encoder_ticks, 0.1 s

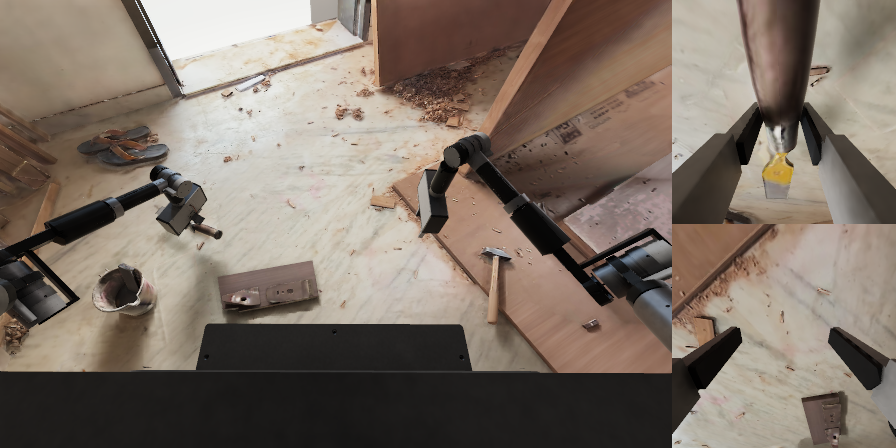R joints 144 -73 -138 -64 46 97 123, 598 -259 193, 0 0 -100, -100 5 0, 69. L joints -122 -68 145 -55 -35 66 83, 655 485 75, 5 11 -99, -92 39 0, 27. Torso joints 38. Base. Camera 147 1 954, 51 -1 -86, 0 -100 1
3682,1218,482,1323,2569,3147,3453,69,660,1276,3694,1420,1647,2800,2997,27,38,0,0,2048

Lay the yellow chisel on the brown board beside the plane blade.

3682,1218,482,1323,2569,3147,3453,67,675,1287,3698,1308,1666,2886,2850,14,38,0,0,2048
